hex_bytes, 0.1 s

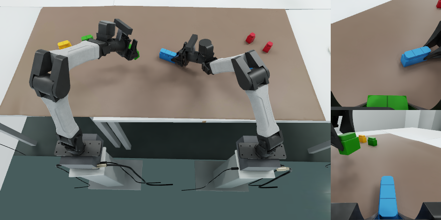R 49 837 720, -89 19 41, 42 1 91, 28. L -168 760 692, 57 57 59, 72 0 -69, 60. Camera 860, 0 90 44, 100 0 0

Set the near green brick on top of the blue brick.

800800800800800800FFF85C87085E800800800BD7
